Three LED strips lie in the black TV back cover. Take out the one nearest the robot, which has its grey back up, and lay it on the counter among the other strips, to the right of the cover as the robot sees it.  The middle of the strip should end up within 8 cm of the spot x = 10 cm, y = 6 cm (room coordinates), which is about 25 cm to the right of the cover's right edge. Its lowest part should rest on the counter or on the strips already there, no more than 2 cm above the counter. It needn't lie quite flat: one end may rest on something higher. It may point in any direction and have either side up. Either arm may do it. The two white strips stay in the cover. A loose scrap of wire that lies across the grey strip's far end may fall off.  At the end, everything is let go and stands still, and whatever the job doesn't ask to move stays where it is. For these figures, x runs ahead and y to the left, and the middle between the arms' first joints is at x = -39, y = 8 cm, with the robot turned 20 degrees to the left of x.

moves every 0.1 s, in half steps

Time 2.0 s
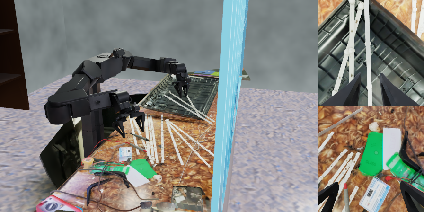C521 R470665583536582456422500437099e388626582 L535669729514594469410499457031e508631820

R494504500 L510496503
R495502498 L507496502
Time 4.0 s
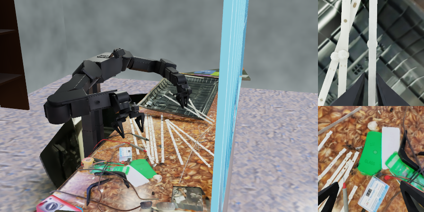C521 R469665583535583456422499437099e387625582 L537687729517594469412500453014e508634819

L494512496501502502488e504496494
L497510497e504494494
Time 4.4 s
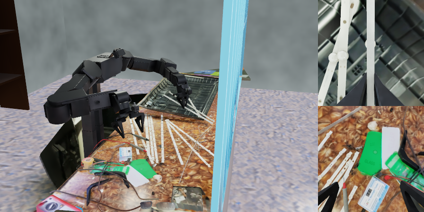C521 R469665583535583456422499437099e387625582 L538687729517594469412500453011e508633818

L515488459
L523490439
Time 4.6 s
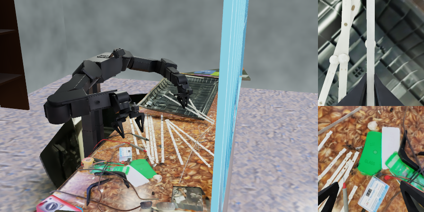C521 R469665583535583456422499437099e387625582 L539687726516594470412500453011e510634816

L529484426
L527476438
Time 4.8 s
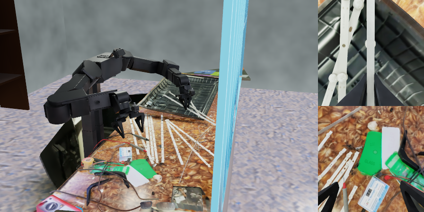C521 R469665583535583456422499437099e387625582 L541686720516594470412500453011e513635810

L521478457
L510464469
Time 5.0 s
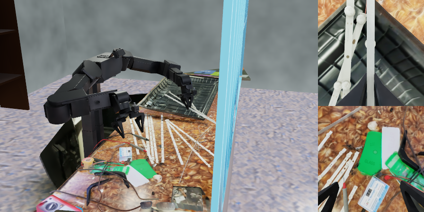C521 R469665583535583456422499437099e387625582 L543685718516594470412500453011e515634807

L505448477e514462485
L507442476e514456486
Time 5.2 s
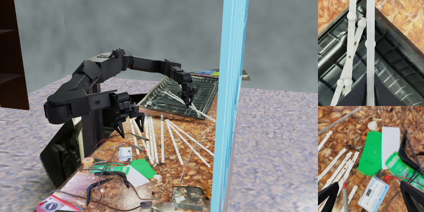C521 R469665583535583456422499437099e387625582 L544679717516594470412499452011e516631807

L505448479
L496478482
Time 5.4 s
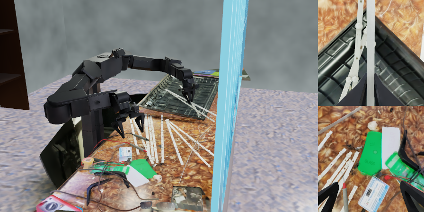C521 R469665583535583456422499437099e387625582 L545675716517594470412500452011e516627806

L492492484
L491498486
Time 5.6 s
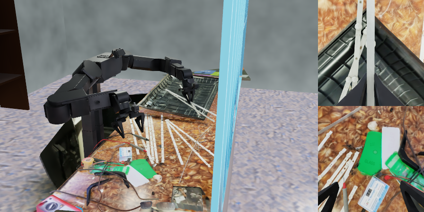C521 R469665583535583456422499437099e387625582 L545675716517594470412500452011e516627806

L491500486
L491498486
L491498486
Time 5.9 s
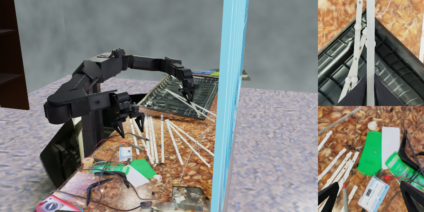C521 R469665583535583456422499437099e387625582 L545675715517594469412500452011e516627806

L493500487
L495500493
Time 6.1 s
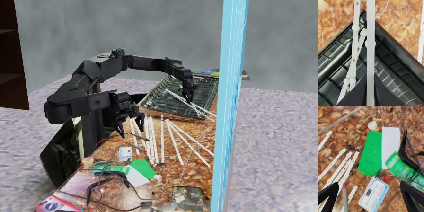C521 R469665583535583456422499437099e387625582 L545675715516594469412500453011e517628805

L497500497
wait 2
L490500478
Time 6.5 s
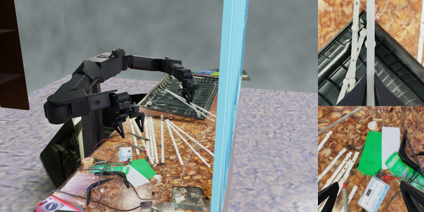C521 R469665583535583456422499437099e387625582 L545675714516594469412500452011e517628804

L480500456500498500490
L467500425
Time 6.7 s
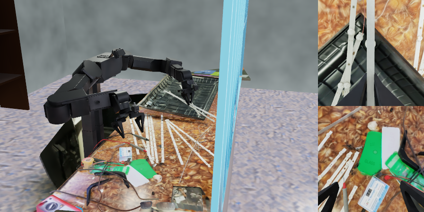C521 R469665583535583456422499437099e387625582 L543676709516594470413499450011e519629800

L457498409499502498491
L447496392e532488398
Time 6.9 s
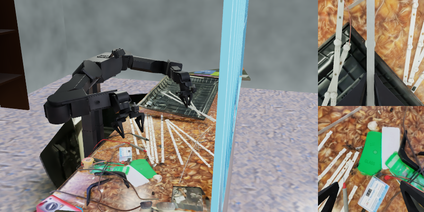C521 R469665583535583456422499437099e387625582 L539676700516594470414499449011e522629791

L442496378499504496491e528482382
L441494375499502496491
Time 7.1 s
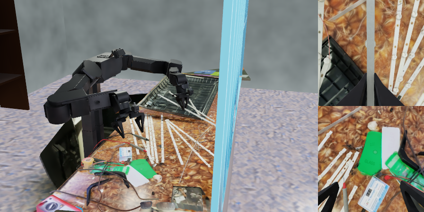C521 R469665583535583456422499437099e387625582 L533676688517594470414499449011e524628779

L443498374
L448502376502500499491
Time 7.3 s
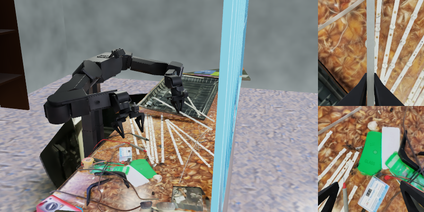C521 R469665583535583456422499437099e387625582 L525676675516594469413498450011e525628765

L457502379501494497491e491484361
L460500374499494498491e481480362
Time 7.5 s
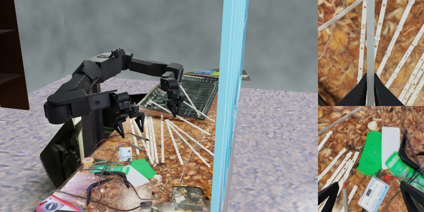C521 R469665583535583456422499437099e387625582 L520676662517594469414499449011e524628751

L459500379
L465518389501494497491
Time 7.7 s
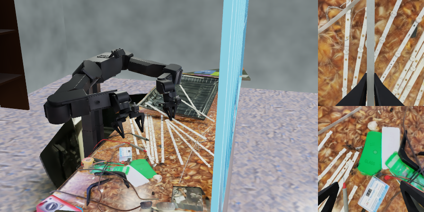C521 R469665583535583456422499437099e387625582 L514676650517594469414499449011e521627738

L469536401501494497491
L484560431
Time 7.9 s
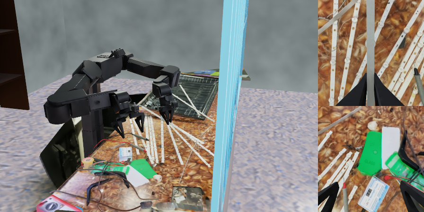C521 R469665583535583456422499437099e387625582 L511678640518593468414500449011e517628729

L495578457
L504584486503494503491
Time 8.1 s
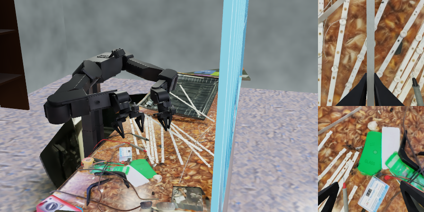C521 R469665583535583456422499437099e387625582 L509686636518593469414499448011e515632724

L512572498503494501491
L510548499
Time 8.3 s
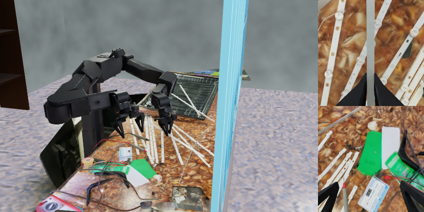C521 R469665583535583456422499437099e387625582 L510692636518593469415499447010e514636724

L504536501
L504520501
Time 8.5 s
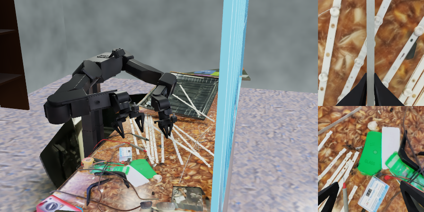C521 R469665583535583456422499437099e387625582 L510695636518594470415499447010e513637724

L507510502
L506506500
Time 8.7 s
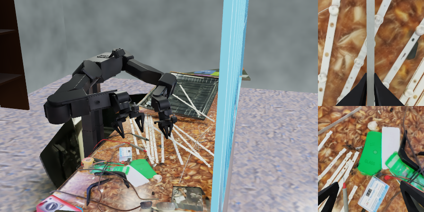C521 R469665583535583456422499437099e387625582 L510695636518594470415499447010e513638724

L506506500
L506506500
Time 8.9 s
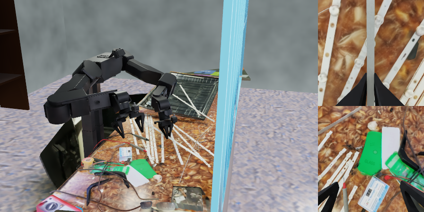C521 R469665583535583456422499437099e387625582 L510695636518594470415499447010e513638724

L504504501
L503504501
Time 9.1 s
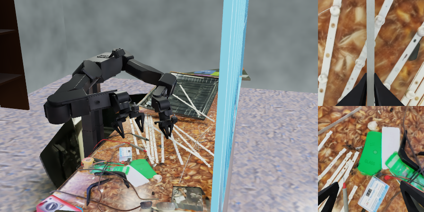C521 R469665583535583456422499437099e387625582 L511695636518594470415499447010e513638724

hold
hold
